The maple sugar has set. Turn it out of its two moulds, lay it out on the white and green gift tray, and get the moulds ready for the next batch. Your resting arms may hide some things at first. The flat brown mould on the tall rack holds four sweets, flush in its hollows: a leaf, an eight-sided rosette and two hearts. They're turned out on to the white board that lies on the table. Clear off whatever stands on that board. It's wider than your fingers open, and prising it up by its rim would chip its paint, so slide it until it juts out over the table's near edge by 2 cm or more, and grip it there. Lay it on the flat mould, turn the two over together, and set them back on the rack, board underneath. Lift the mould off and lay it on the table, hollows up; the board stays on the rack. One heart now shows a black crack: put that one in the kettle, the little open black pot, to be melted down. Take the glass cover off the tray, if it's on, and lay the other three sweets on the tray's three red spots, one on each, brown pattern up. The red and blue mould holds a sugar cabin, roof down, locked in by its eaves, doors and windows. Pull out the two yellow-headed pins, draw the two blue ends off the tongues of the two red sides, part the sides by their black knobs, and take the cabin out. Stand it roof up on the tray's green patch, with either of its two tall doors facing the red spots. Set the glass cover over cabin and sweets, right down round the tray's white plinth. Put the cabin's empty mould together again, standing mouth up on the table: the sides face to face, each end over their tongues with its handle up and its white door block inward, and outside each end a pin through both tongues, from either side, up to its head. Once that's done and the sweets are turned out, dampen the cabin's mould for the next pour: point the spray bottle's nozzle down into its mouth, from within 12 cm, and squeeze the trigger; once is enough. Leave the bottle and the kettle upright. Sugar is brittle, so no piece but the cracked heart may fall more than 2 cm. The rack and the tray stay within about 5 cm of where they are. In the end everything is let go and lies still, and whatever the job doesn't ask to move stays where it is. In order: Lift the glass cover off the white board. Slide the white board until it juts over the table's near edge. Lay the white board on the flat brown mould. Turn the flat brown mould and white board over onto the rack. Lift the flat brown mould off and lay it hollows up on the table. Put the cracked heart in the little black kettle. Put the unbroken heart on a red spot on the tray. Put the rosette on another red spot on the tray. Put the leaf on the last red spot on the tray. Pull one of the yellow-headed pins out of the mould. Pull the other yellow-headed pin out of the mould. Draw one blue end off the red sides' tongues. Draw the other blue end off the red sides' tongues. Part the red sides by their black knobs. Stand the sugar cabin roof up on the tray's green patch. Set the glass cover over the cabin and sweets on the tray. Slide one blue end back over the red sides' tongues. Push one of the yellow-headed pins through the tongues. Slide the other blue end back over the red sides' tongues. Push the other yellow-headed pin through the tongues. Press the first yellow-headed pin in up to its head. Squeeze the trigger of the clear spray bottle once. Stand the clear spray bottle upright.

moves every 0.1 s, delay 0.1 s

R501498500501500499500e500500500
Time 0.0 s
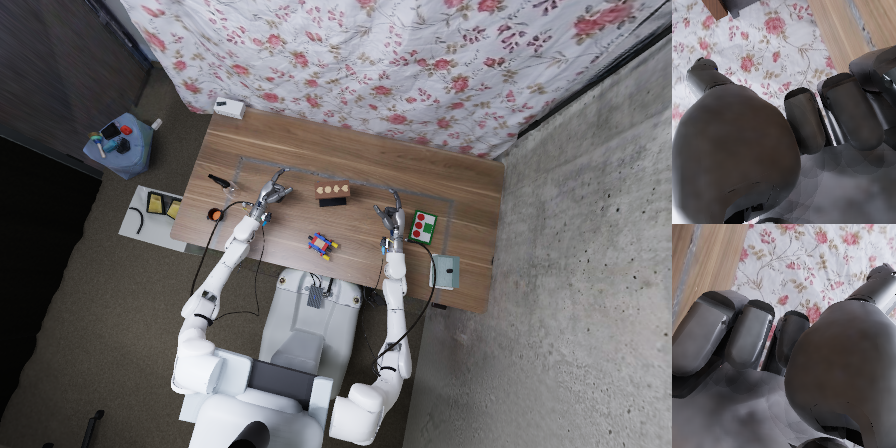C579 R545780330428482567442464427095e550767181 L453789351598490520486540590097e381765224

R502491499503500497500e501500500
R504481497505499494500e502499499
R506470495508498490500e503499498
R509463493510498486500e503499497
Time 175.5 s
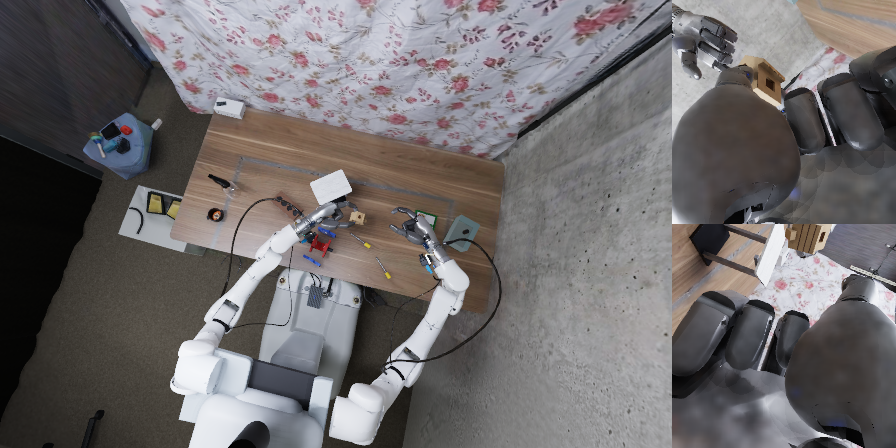C579 R550745303403501522479458411050e556763180 L518761307594518473525512596032e399772218

R515492517512506515500 L525487513493498484490e529499505
R513495518512506515500 L525488513494497484490
R512498518512505516500 L526487512493497483490
R511499518513505516500 L526488512493498483490
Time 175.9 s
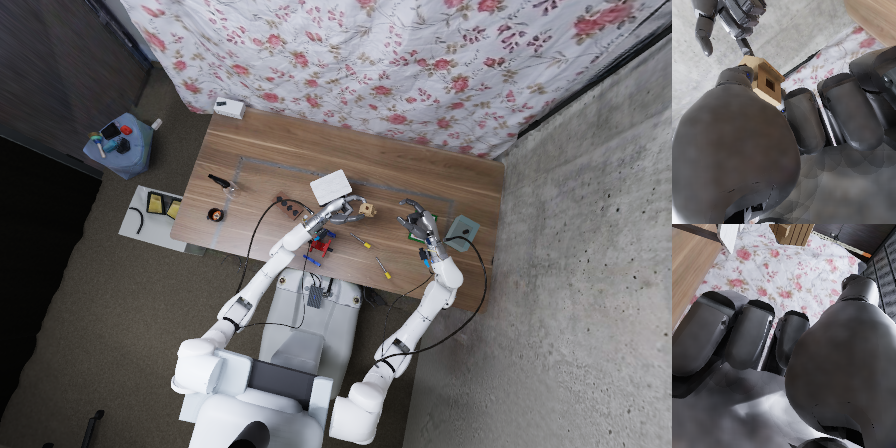C579 R556742309407476528480470407050e547766186 L526756313597494476525515596032e411771220

R507500512507503509500 L517492506496499490490
R504500511506503508500 L515492506497499492490
R504497511508504509500 L515491508496498490490
R503500512508503510500 L517492508496499490490
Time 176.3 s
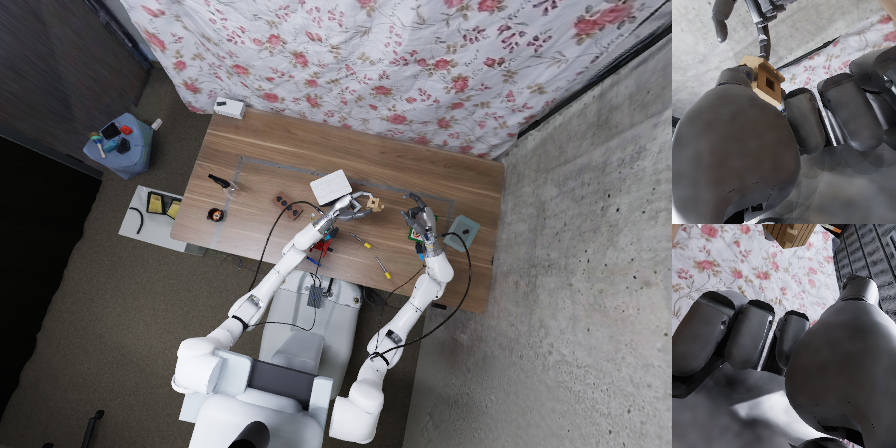C579 R558742314413460529479478405050e541767193 L533753317595477479525518595032e420769221

R503500507504502505500 L512494504498500494490
R500498505502501503500 L509495504498499495490
R498498504502501502500 L508494504498499494490
R496499504503501503500 L509495503498499494490
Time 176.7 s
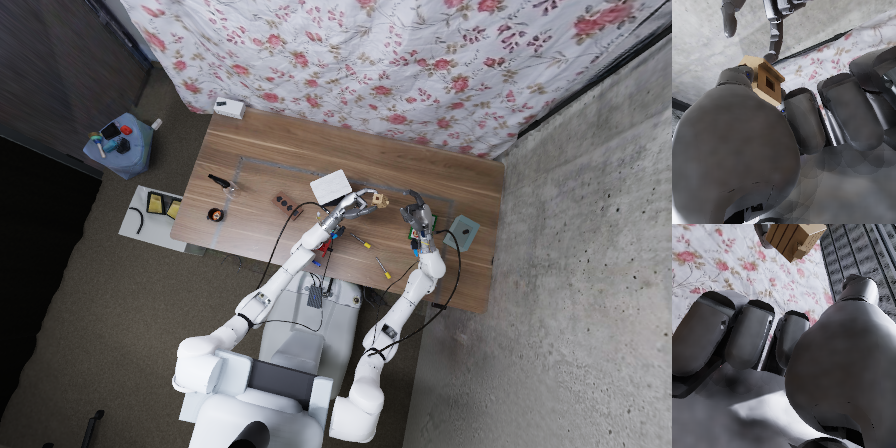C579 R558742317417452528478482404050e538767197 L537751319593468482525519595032e427767224

R496500504502501502500 L508495503498499495490e507493510
R496500504502501502500 L508495504498499495490e506493511
R496499504 L509497502499500497490
R496499504502501502500 L508497502499500497490
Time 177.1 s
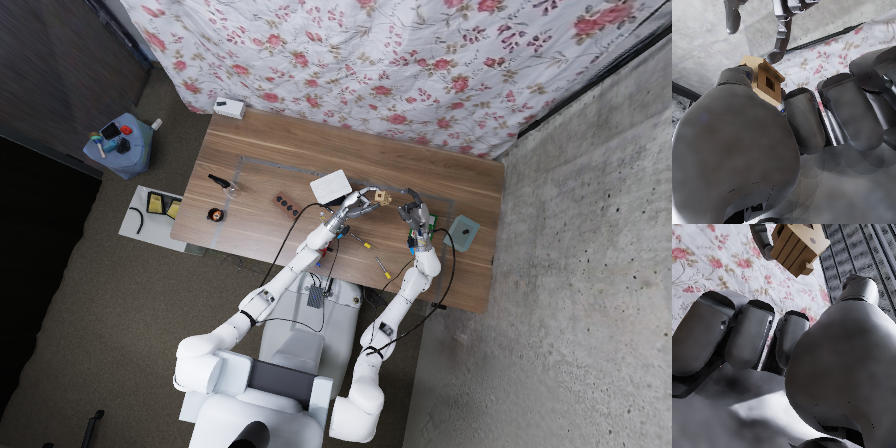C579 R556743318419449528477484404050e536767198 L539750321591461484525520595032e430764227

R498499502 L506496500
L504497499
L502498499
R501498501 L501499498
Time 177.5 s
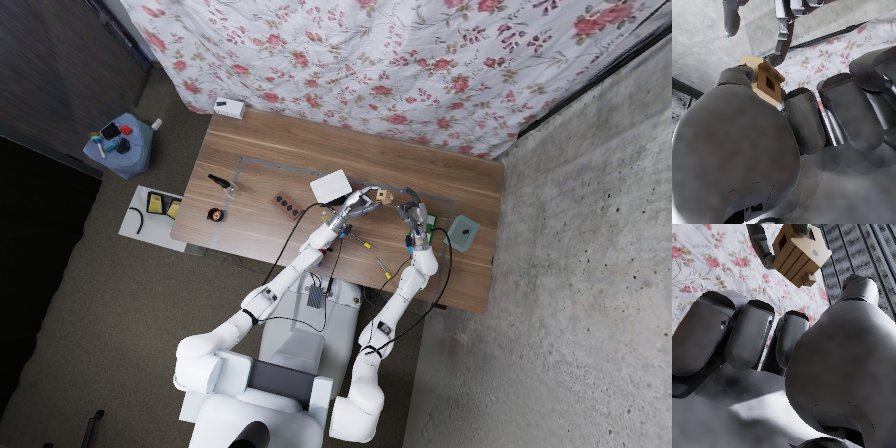C579 R556743319420447528477485404050e535767199 L540749322590459485525520595032e432763228

L501499498
L501499498
hold
hold
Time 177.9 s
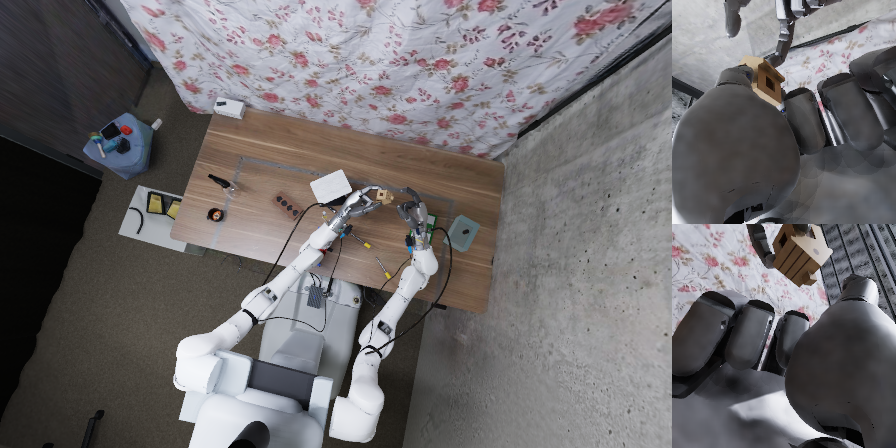C579 R556743319420447528477485404050e534766199 L540749322590459484526520595032e432763228

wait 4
R491501501
R484502503
R484503502
R487503502
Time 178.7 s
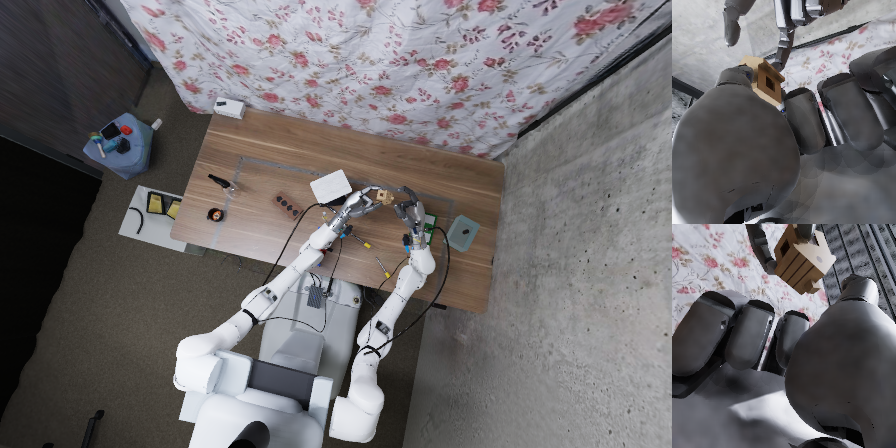C579 R553743320420447528476485404050e533767199 L541749321590459484526520595032e432763228

R489503502
R487503502
R489503501
R492502501
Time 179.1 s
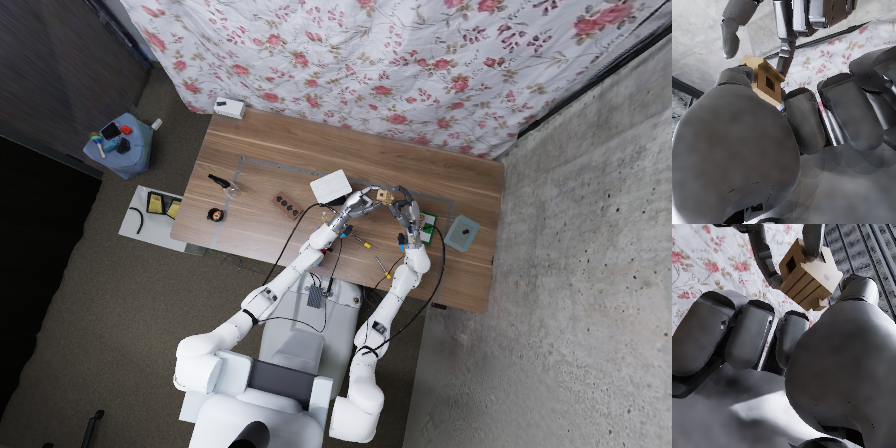C579 R548743321420447528476485404050e531768199 L541749321590459484526520595032e432763228

R493502501
R493502501
R491502501
R493502501
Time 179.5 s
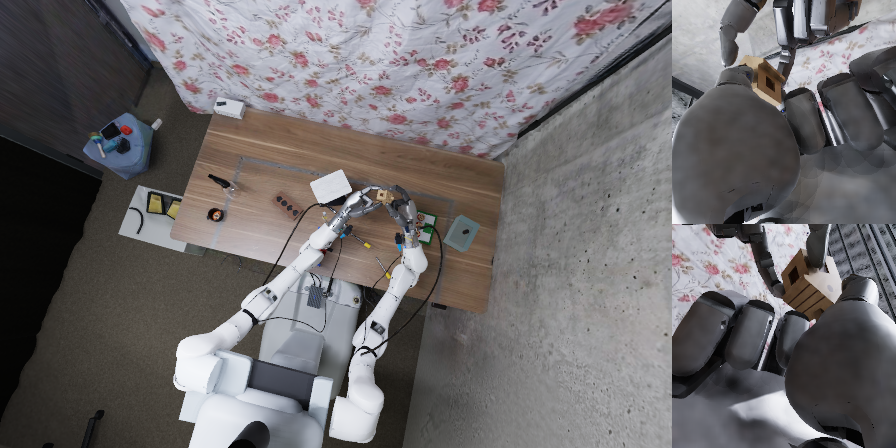C579 R546744322420447528476485404050e529768198 L541749321590459484526520595032e432763228

R495502500499500500487
R498502500499500500487
R498502499500500500494
R499501500
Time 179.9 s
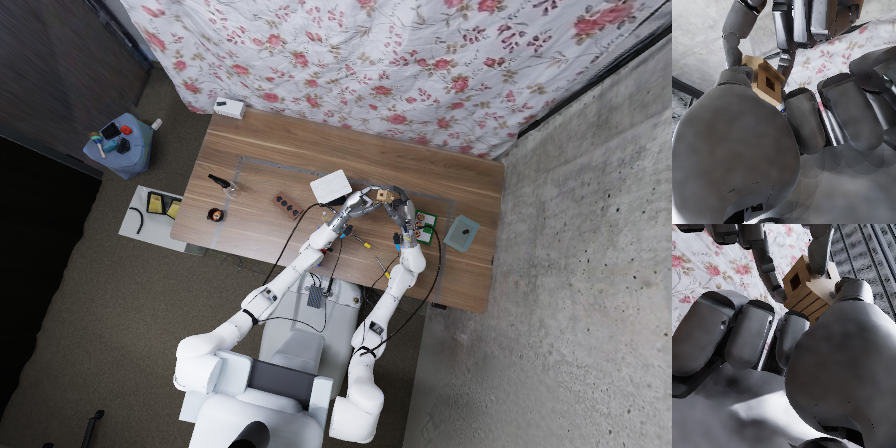C579 R545744322420447528476485404039e528768198 L541749321590459484526520595032e432763228

R499501500
hold
R499501500500500500462
R499501500500500500461
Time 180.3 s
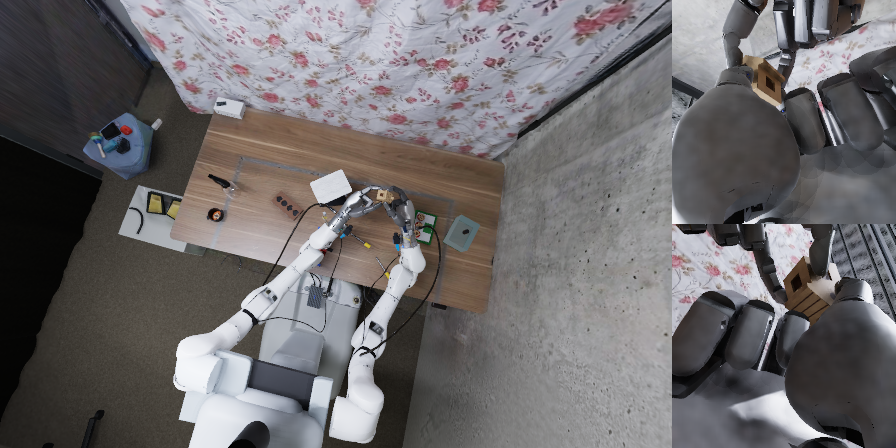C579 R544744322420447528476485404036e528768198 L541749321590459484526520595032e432763228

R500501500499500500471
R500501500499500500471
R500501500500500500471
hold
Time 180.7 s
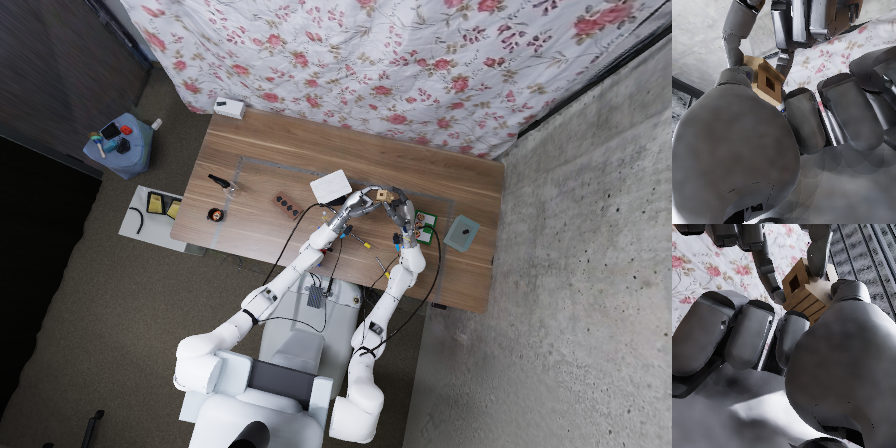C579 R544744322420447528476485404032e528769198 L541749321590459485526520595032e432763228

hold
hold
hold
L500499500500500500523
L500499500500500500523
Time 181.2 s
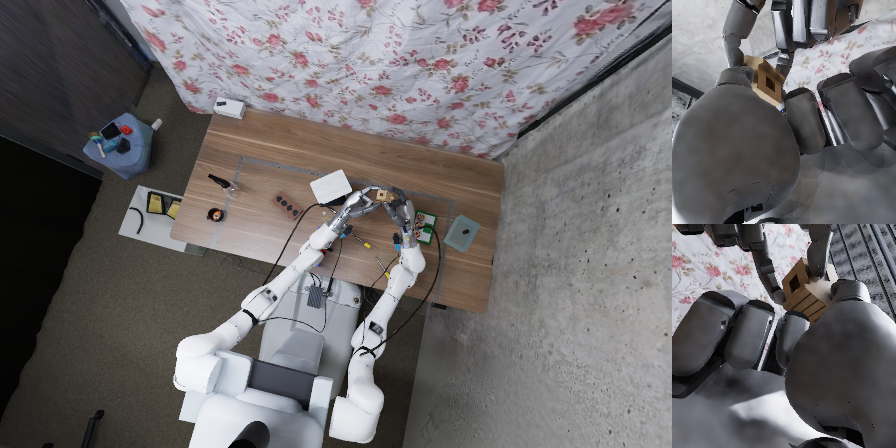C579 R544744322420447528476485404032e528768198 L541749321590459485526520595032e432763228

L500499500500500500519
R501498499 L500502502
R501498499 L500503502
R500498500 L500502502
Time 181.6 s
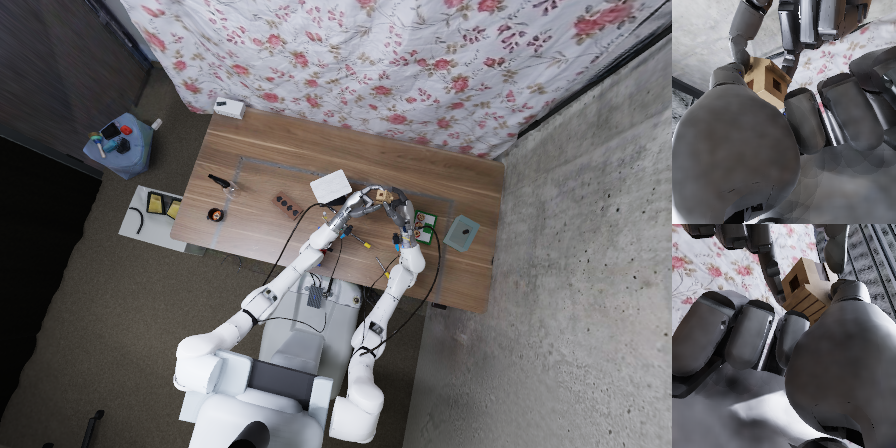C579 R544745322420447528476485404032e528768198 L541748321590459484526520595048e432763228

hold
L485499502
L471498502
R507506498496504497490 L461505500501500503500
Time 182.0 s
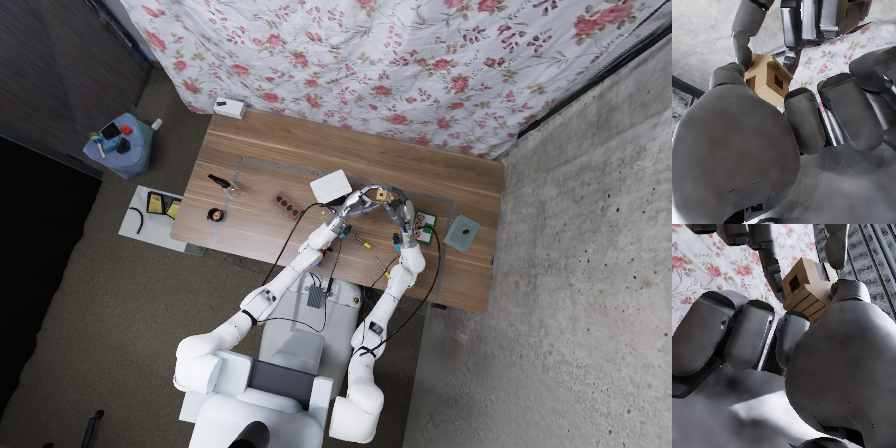C579 R544744322420447528476485404032e528769197 L538747321589458484526520594048e430764227

R514512497492508495490 L459511496502500506500
R510510496494506496490 L473510497501500505500
R512512495492507495490 L478514491503501509500
R517517496489510492490 L479517484505502514500
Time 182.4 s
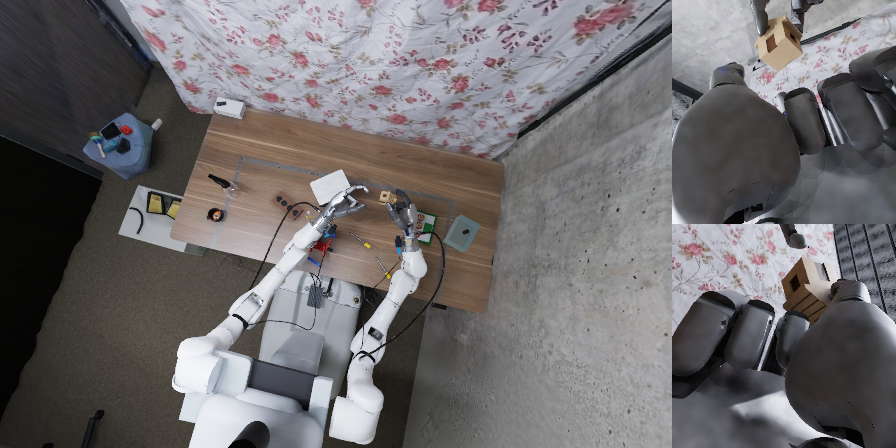C579 R548748321420454539467478408032e527771192 L526749320592464483525519595048e418769222

R521521494487512491490 L476520482506502516496
R521520493487512491490 L476521481506502517500
R520519493487512491490 L477520481506502517500e456501493
R520519493488512491490 L477519481506502517500e457498495
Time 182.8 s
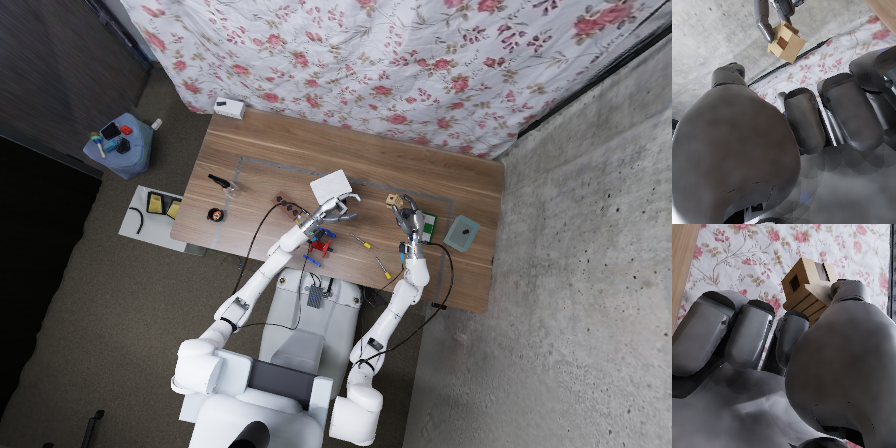C579 R556756320424472559450467420032e527774183 L518755313597486478524517596047e404772219

R520519494488512491490 L478520480507503518500
R519519494487512491490 L479520479506503517500
R518518495487511491490 L478519481506502517495
R517518495488511491490 L478519481506502517495
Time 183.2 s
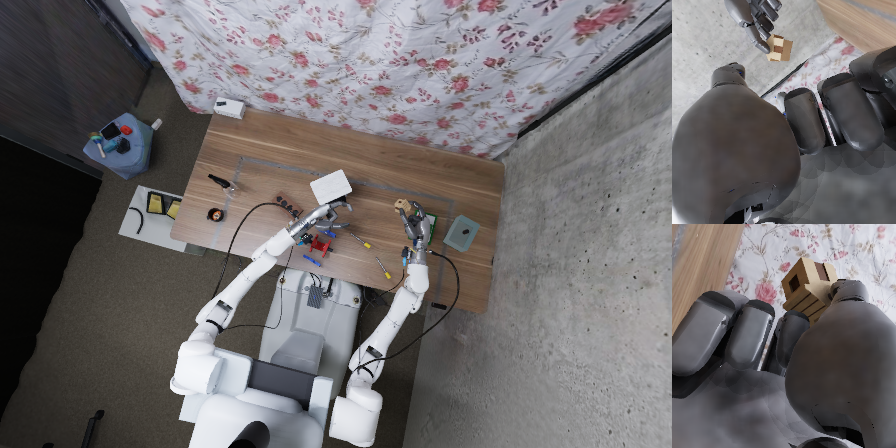C579 R565764318434494575432461437032e526775177 L511762306596511474524514596045e389770217

R517518495488511491490 L478518481506503517500
R517519496487511491490 L478519481506503517500
R518518496487512491490 L478518481507502517500
R517517497488512492490e495500506 L478518480506502517500
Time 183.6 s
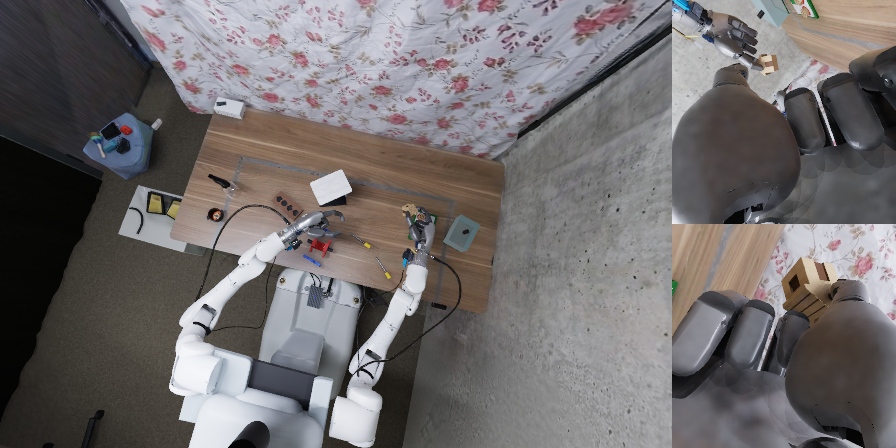C579 R574772316449516584418461458032e526775175 L503768299590535473524511596041e377766216

R516517497488511492490 L478518480506503517485
R516517498488511492490 L478518480506503517485
R517516498488511491490 L479518481506502517500
R516516499488511491490 L479518480506502517500
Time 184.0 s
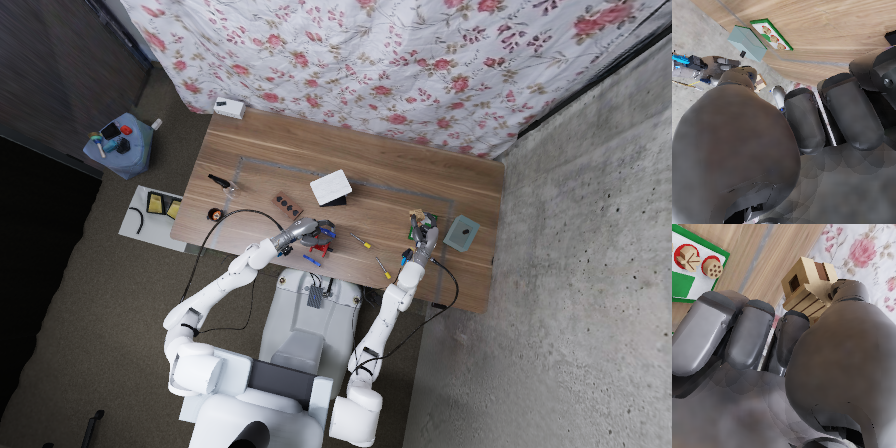C579 R582780314468537587408466480032e525775179 L495775292578557475525508596025e367761215

R516518499487511492490 L480518479506503517500
R517519499487511492490 L480518478506503517500
R518518499488512491490 L480518478506503517500
R517518499488512491490 L480518478505503517500
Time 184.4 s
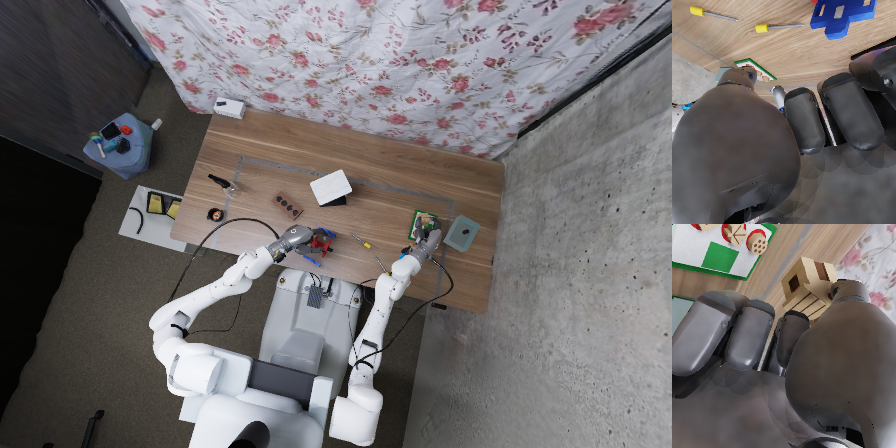C579 R591788312488555583403476502032e525773186 L487781284562576479526505596025e360754215

R516520500487511492490 L480518478505503517500
R517520500487511492490 L481516480506503516500
R517521499487511492490e488488532 L482518481506503515500
R514522500489510493490e486487530 L484519483505503514500
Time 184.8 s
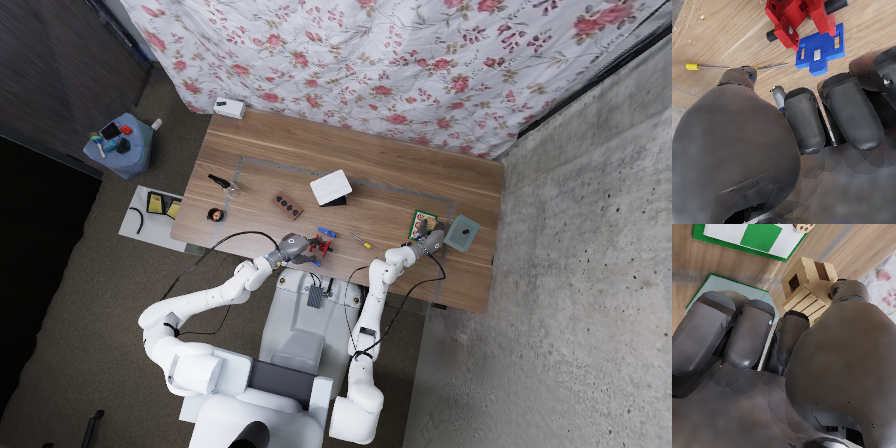C579 R599796311510569571403491522032e524770196 L479788277542589485528503596025e355749217

R510519500492507496490 L488515486503502511500
R508517499495504498490 L494512492502501506500
R507514499497503498490 L497511496
R504514499498502499490 L497512498
